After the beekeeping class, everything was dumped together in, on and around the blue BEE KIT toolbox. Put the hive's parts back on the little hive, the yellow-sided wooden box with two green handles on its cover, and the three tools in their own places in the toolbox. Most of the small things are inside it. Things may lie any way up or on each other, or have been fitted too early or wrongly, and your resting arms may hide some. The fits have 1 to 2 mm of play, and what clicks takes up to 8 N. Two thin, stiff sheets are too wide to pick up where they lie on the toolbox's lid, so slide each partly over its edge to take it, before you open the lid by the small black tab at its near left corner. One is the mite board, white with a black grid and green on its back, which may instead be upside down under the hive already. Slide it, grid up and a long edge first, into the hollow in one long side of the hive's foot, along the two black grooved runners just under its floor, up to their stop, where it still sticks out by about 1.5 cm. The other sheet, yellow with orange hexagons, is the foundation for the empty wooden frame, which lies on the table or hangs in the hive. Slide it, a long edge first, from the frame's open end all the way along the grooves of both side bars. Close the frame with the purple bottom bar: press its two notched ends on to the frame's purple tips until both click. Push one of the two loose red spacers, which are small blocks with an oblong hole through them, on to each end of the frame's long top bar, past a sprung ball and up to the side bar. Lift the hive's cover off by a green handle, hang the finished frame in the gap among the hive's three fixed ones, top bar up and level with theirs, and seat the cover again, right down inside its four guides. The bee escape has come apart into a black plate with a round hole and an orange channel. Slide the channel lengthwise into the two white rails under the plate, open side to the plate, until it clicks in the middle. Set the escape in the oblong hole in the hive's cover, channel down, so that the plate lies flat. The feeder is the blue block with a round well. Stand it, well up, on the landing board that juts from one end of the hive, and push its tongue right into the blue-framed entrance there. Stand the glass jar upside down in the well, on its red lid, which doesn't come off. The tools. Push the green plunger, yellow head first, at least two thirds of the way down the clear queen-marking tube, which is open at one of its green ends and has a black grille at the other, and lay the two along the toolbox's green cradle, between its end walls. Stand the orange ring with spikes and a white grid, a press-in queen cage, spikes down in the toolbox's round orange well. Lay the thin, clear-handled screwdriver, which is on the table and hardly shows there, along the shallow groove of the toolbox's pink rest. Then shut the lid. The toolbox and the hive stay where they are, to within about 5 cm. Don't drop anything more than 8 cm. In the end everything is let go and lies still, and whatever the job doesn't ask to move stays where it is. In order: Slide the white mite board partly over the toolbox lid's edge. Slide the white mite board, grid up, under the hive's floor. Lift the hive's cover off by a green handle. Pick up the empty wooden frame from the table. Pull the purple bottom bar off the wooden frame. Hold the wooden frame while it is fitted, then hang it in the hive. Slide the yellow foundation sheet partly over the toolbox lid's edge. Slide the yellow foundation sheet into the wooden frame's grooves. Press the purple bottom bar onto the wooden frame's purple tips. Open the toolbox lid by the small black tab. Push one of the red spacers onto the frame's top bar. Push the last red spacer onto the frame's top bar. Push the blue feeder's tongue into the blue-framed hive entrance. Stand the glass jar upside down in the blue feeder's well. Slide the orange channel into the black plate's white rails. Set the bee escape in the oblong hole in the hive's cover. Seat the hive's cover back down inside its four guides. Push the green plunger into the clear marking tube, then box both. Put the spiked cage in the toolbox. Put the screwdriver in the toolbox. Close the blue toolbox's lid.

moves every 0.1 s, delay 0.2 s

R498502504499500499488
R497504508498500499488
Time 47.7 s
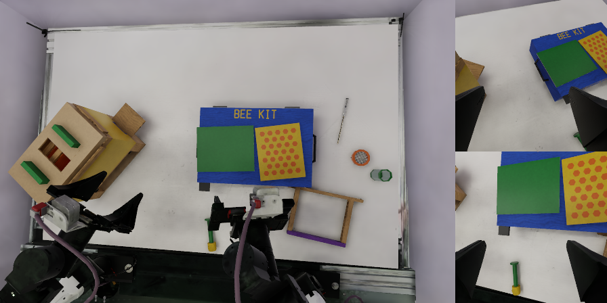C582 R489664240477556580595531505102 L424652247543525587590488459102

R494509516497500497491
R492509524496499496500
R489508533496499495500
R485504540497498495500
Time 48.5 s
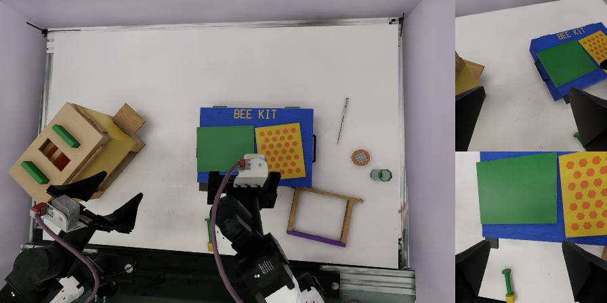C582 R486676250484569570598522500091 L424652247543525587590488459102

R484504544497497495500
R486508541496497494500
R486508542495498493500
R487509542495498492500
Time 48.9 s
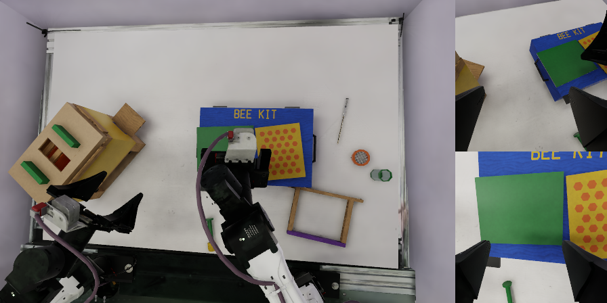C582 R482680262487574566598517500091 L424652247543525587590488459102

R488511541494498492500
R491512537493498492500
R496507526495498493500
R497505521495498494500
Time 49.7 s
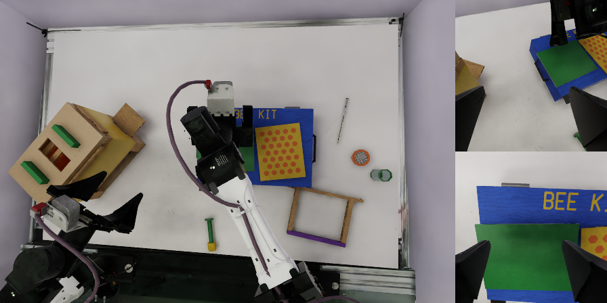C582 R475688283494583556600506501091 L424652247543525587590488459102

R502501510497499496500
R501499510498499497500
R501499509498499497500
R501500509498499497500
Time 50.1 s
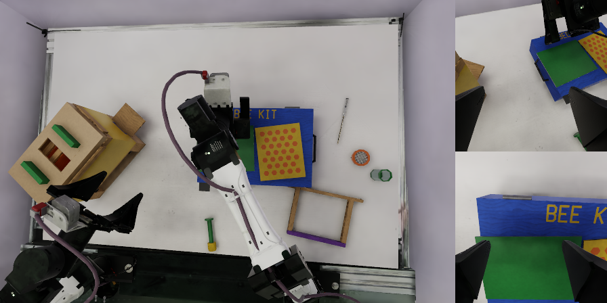C582 R474691287496585553600503502091 L424652247543525587590488459102

R501500509498499497500
R502499506
R503498503
R504496501
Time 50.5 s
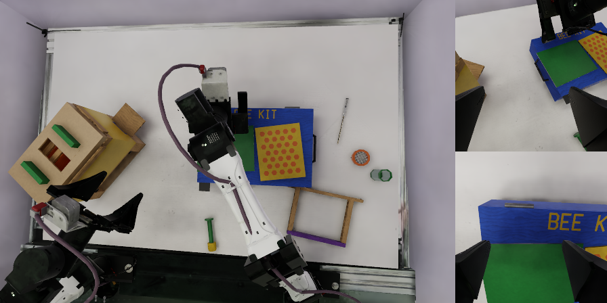C582 R473692290497586551600502502091 L424652247543525587590488459102

R503495502
R503494503
R502495503
R502498502
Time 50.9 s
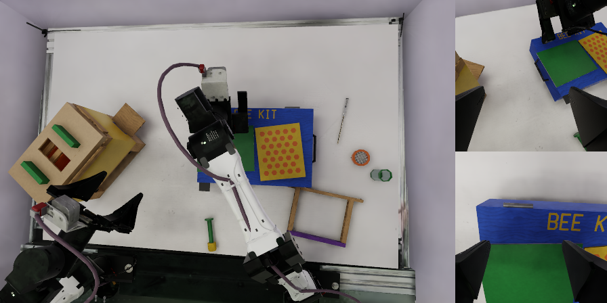C582 R473692289498586550600501502091 L424652247543525587590488459102

hold
hold
hold
hold
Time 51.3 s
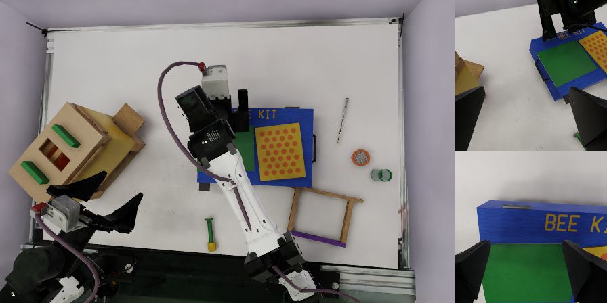C582 R474691290498586551600501503091 L424652247543525587590488459102

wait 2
R500503500
R500506501
R500511501
R500516501
R500518501
R499515502
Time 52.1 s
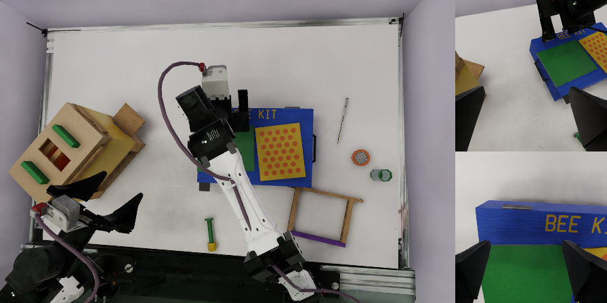C582 R474693290498587550600500503091 L424652247543525587590488459102

R499510504
R498507504
R499505503
R499503503
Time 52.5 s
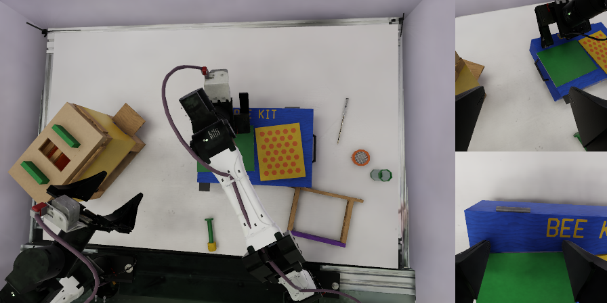C582 R474698289499587549600499503091 L424652247543525587590488459102

R500503497
R501503491
R501503483
R502504476
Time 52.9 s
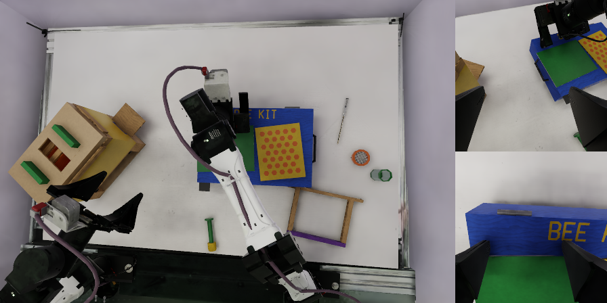C582 R474699290498586550600500503090 L424652247543525587590488459102

R505505468
R504505461496501499500
R502505459496501499500
R501505460495501500500
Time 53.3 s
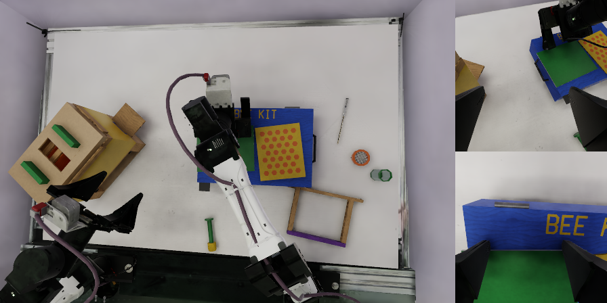C582 R475699287498584554600501503090 L424652247543525587590488459102

R501505464496501500500
R501504471496501500500
R500504474496501500500
R500504475496501500500
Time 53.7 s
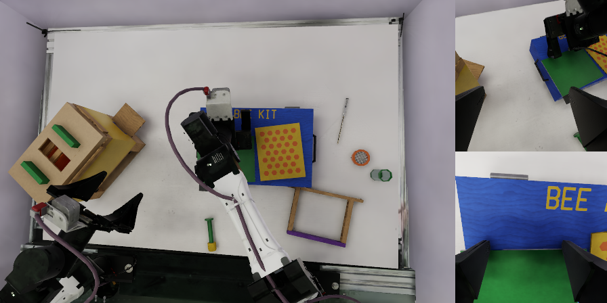C582 R475699279498585553600500503090 L424652247543525587590488459102

R500504474496501500500
R500504472496501500500
R501504473496500500500
R501504473496500500500
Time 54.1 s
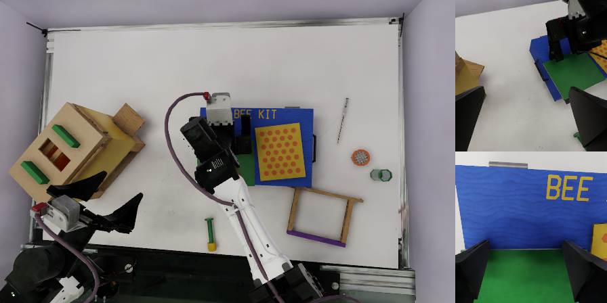C582 R475699277499585553600500503090 L424652247543525587590488459102

R501504476496500500500
R500504479496500500500
R500504482496500500500
R500504482496500500500
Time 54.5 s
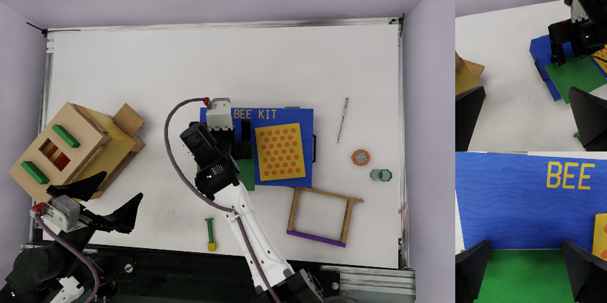C582 R475699274499585553600500502090 L424652247543525587590488459102

R500504483496500500500
R500504484496500500500
R500504488496500500500
R501504492497500500500
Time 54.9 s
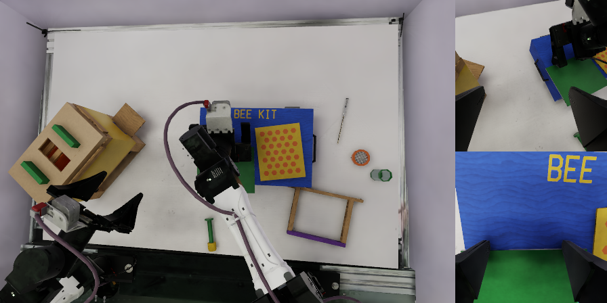C582 R475699272499585553600500502090 L424652247543525587590488459102

R501504495
R501504496
R501503498
R501503499
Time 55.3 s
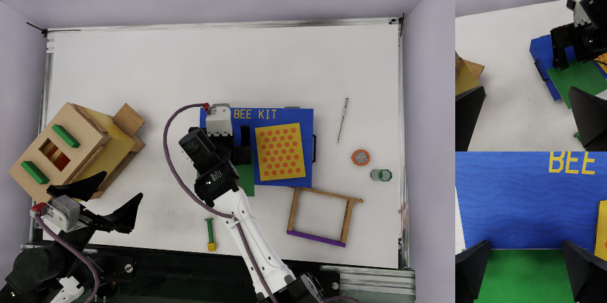C582 R475699270499585552600500502090 L424652247543525587590488459102

R501503499
R501503499
R501503499
R501503499
R501503499
R501503499
R501503499
R501503499
R501503499
R501500502500501500500
R501499504501501501500
R501494508502501502500
R500490512504502503500
R500484516505502504500
R498478518507502505500
R498467519507503505500
R498457519508503505500
R497458520509502504500
R495463523510502505500
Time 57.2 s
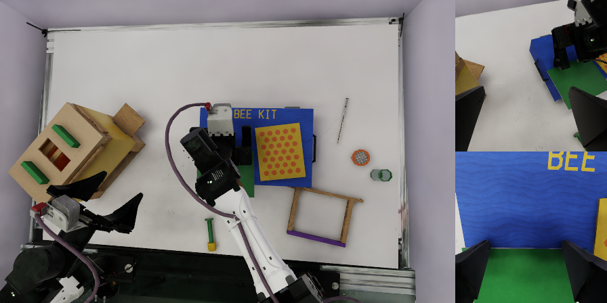C582 R475698270498587550600502502090 L424652247543525587590488459102

R496472523510502504500
R496475523511502504500
R495475526512502504500
R494475527513502505500
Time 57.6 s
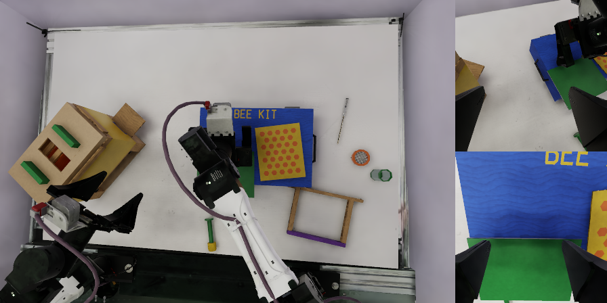C582 R475694268498588547600502502090 L424652247543525587590488459102

R494476526512502504500
R495482521510502503500
R497488515508501502500
R498495509505501500500
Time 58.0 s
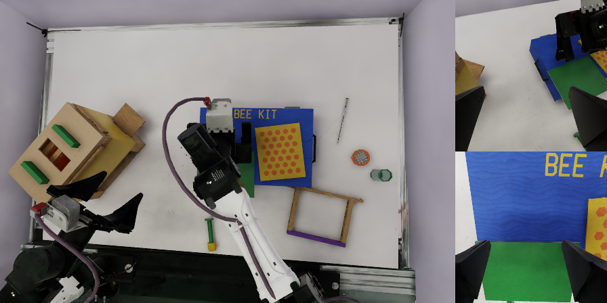C582 R475690272496585552600504501090 L424652247543525587590488459102

R500500503
hold
R501502498
R500503497
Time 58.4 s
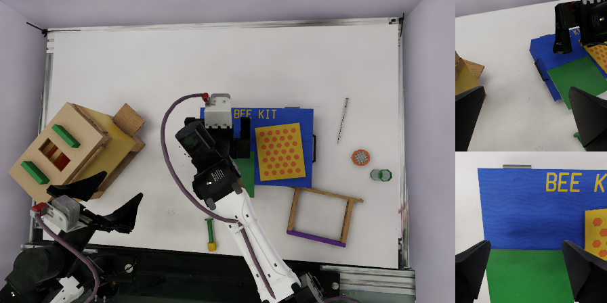C582 R474687276496582557600506500090 L424652247543525587590488459102

R500503497
R501503497
R501503497
R501503498
R501503497
R501503498
R501503498 L504504498502501503460
R501501498 L507507496503501506460
R501501498 L512513493506502511460
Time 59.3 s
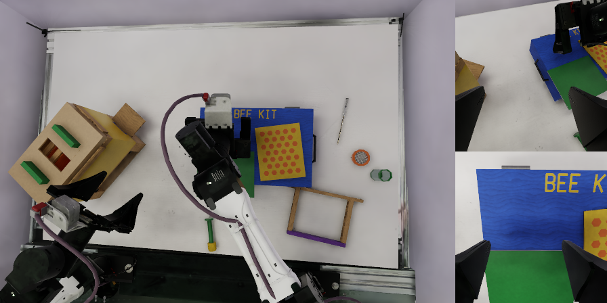C582 R474688276496582558600505499090 L424652247543525587590488459102

R501501498 L516518492509503516470
L518522491512502520475
L518522493515502522487
L518521493517501523500
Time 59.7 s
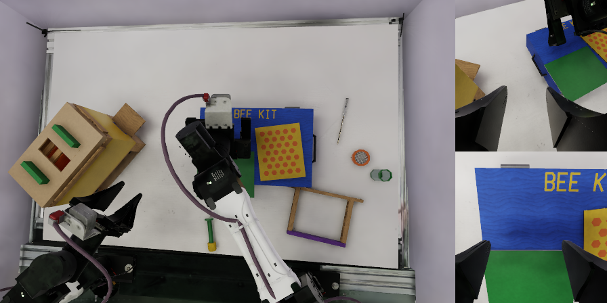C582 R474688276496582557600505499090 L428656243545526585589497454041

L517520494518501524500
L517519494518500524500
L517517493519501523500
L517518493519501523500
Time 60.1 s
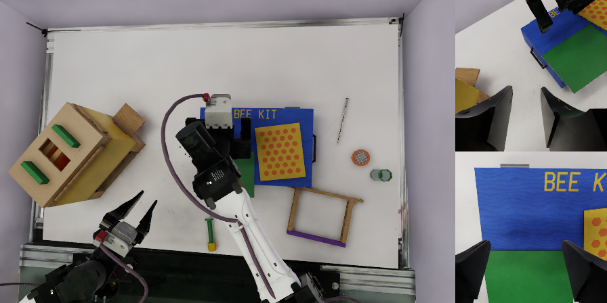C582 R474688275497582557600505499090 L435663239547525585583519448034

L517516493519501522500
L518515492519501522500
L518516492518501522500
L518516490518501522500
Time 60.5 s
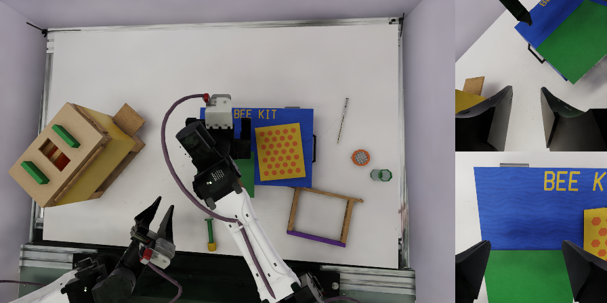C582 R475688275497582557600505499090 L444673234546524585570550448034

L518516490518502522500
L518517489518502522500
L518517489518502522500
L519516490518502521500
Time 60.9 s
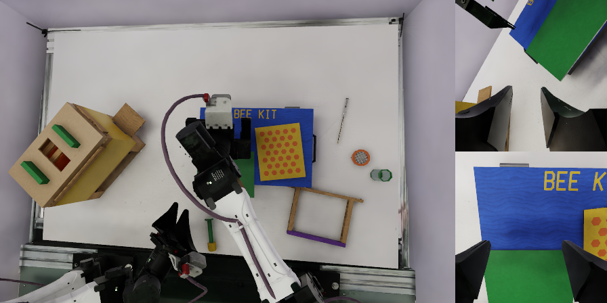C582 R475688275497582557600505499090 L451680230546522586555569453034

L519516490518503521500
L519515494517503521500
L520513497517503521500
L522511503517503520500
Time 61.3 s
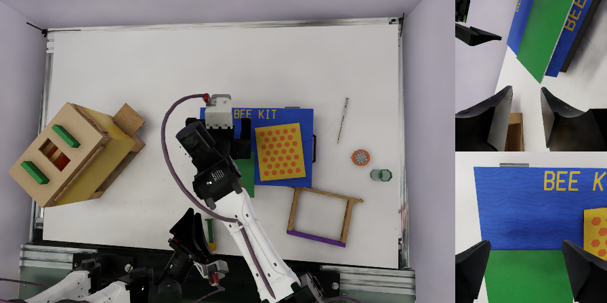C582 R475688275497582557600505499090 L459690225547519586530588464034

L525508506517504519500
L519500506513503512500
L516498508511503509500
L515496510509502507500
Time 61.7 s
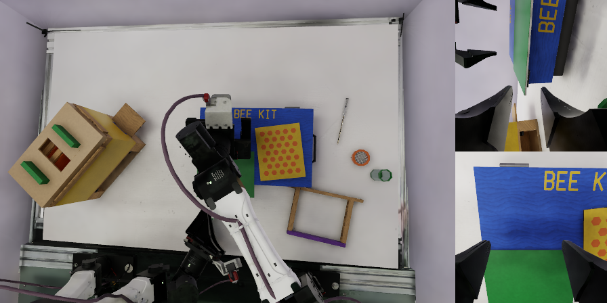C582 R475688275497582557600505499090 L464697225547518586509596475034

L517499511508503507500
L513500510506502505500
L510499509504502503500
L509497509503501501500
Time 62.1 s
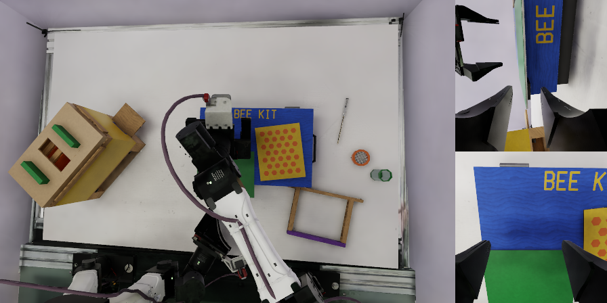C582 R475688275497582557600505499090 L469699227548515586497599485034

L510497510
L509499511
L508500510501501501500
L508500509
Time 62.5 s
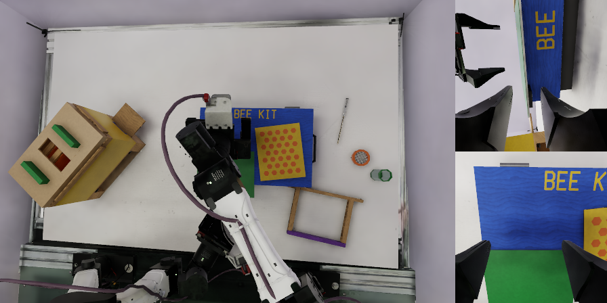C582 R474688275497582557600505499090 L471699229548514587494599487034

L507500508
L506501506
L504501504
L504500502
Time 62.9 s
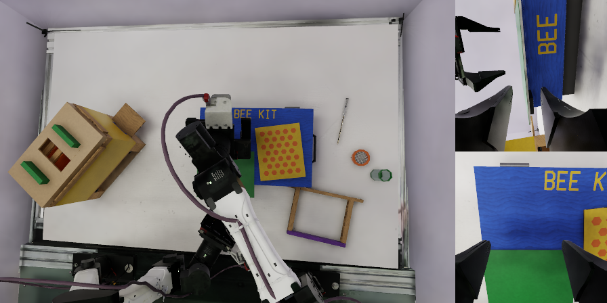C582 R474688275497582557600505499090 L472699232548514587494599488034

L504499502
L503499502
L503499502
L502500502
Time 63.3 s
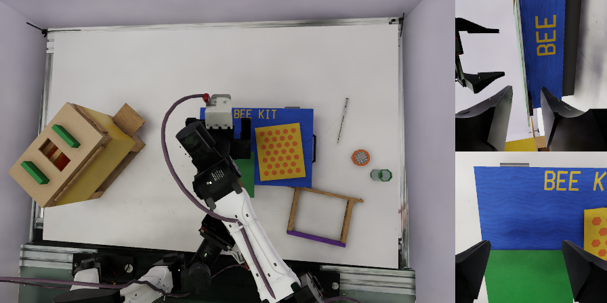C582 R474688275497582557600505499090 L473700232548514587493599488034

L501499502
hold
hold
hold
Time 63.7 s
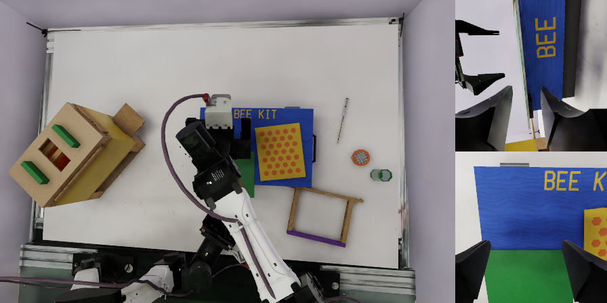C582 R474688275497582557600505499090 L473700232548514586493599488034

hold
L503500502
L505501505501500500500
L507502508
L506504509
L505503508
L505501507
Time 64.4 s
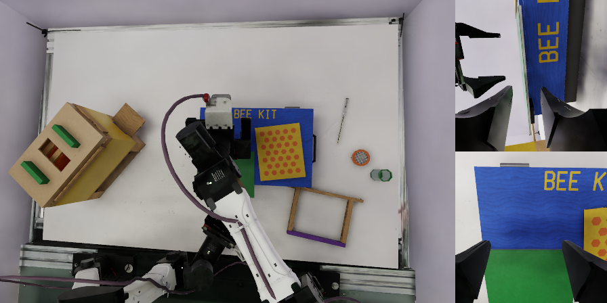C582 R474688275496582557600505499090 L475700234548513587494599489034

L505500507
L505501508
L504502507
L503503504
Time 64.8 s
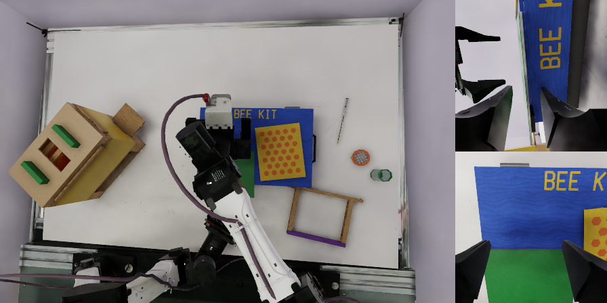C582 R474688275496582557600505499090 L476700237548512587494599489034

L501503501
L501503499
L500503499
L500503500
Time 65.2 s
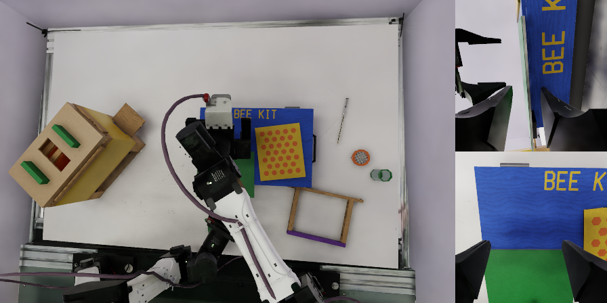C582 R474688275496582557600505499090 L477699238548512587495599489034

L500503500
L500503500
L500503500
L499503500
L500502500
hold
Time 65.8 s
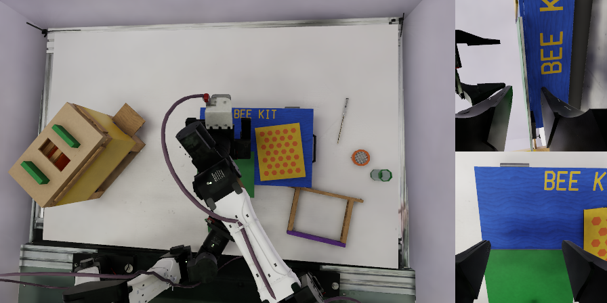C582 R474688275496582557600505499090 L477700238549513586494599489034

hold
hold
hold
L500497500500500500478
L500495500500500500478
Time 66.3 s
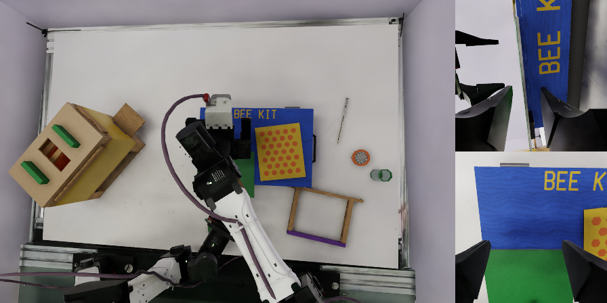C582 R474688275496582557600505499090 L477700238548513586493599489034

L499492500500500500484
L499489500
L500486500
L500482500
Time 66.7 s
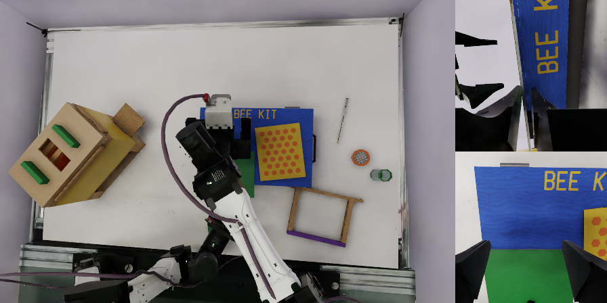C582 R474688275496582557600505499090 L477701238548514586491599488013

L500481500
L500480500501500496500
L501481500501500496488
L501482500501500496488
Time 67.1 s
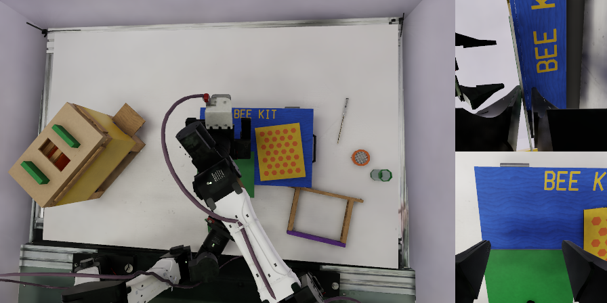C582 R474688275496582557600505499090 L477701238548516586489599488013

L501483500501500496493
L499489500
L498493499
L498494499
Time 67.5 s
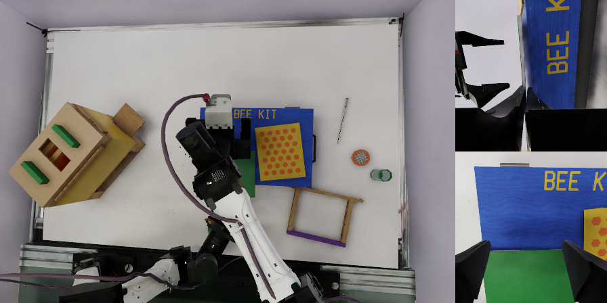C582 R474688275496582557600505499090 L478698238548513587492599489004

L498494499
L498493498
L497492497
L495487495
